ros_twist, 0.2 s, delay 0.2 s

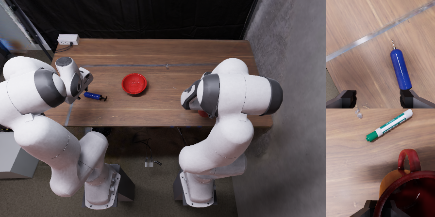R 376 -288 101, 0 0 -100, -16 -99 0, 3. L 439 391 140, 3 5 -100, 87 -49 0, 53. Camera -179 -43 1112, 47 -2 -88, -2 -100 2

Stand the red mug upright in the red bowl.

right_twist: {linear: {x: 0.120, y: 0.266, z: 0.040}, angular: {x: -0.01, y: 0.00, z: 0.00}}
right_gripper: {position: 0.000}
left_twist: {linear: {x: 0.000, y: 0.000, z: 0.000}, angular: {x: 0.00, y: 0.00, z: 0.00}}
left_gripper: {position: 0.054}
